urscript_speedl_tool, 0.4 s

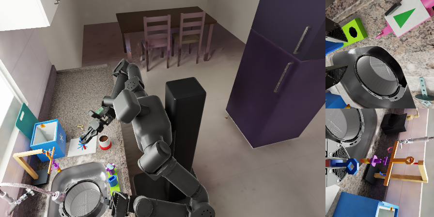R -516 1005 760, -66 43 -62, -69 -1 73, 14. L -283 1051 415, -46 79 42, -88 -45 -11, 45. Camera 1164, 0 69 73, 100 0 0

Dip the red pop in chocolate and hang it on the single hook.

speedl(in_tool([0.009, 0.000, 0.058, -0.24, 0.00, 0.09]), a=5) # right
rq_move(255) # right
speedl(in_tool([0.013, 0.016, -0.004, 0.11, 0.08, 0.23]), a=5) # left
rq_move(150) # left
